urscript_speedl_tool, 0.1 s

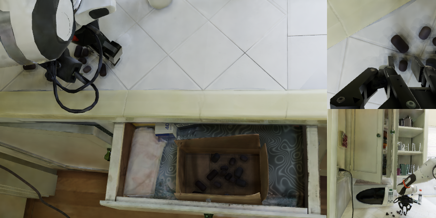R -306 691 362, 0 100 -1, -82 1 58, 33. Camera 711, -25 92 31, 97 26 0

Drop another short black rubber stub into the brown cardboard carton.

speedl(in_tool([0.000, 0.000, 0.000, 0.00, 0.00, 0.00]), a=5)
rq_move(160)
